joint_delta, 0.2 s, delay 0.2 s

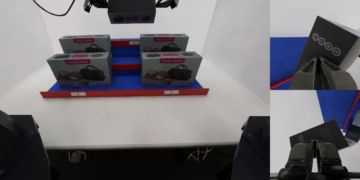R joints 1 38 -36 60 58 -109, 640 -106 314, 48 76 -45, -84 24 -48, 0. L joints 2 39 -37 -58 59 19, 640 154 315, 51 -72 -47, -26 -65 71, 0. Camera -95 5 317, 80 1 -60, 1 -100 -1

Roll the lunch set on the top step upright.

R525495505505504911500 L476497501494503082500
